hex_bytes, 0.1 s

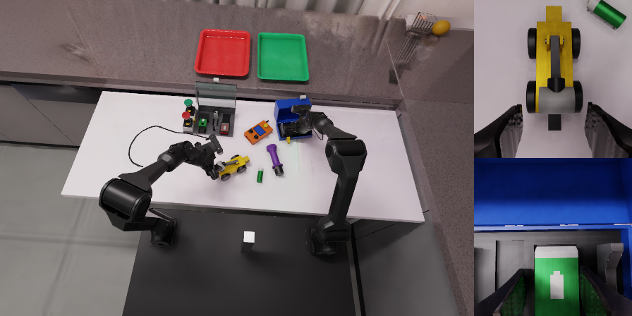R 303 972 653, -6 90 43, 99 1 13, 43. L -61 881 425, 44 87 23, 47 0 -88, 51. Camera 995, 2 89 46, 100 -2 0

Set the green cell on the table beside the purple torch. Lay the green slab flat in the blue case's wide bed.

80A7FD7E18008008008288077FF83F80080080079D
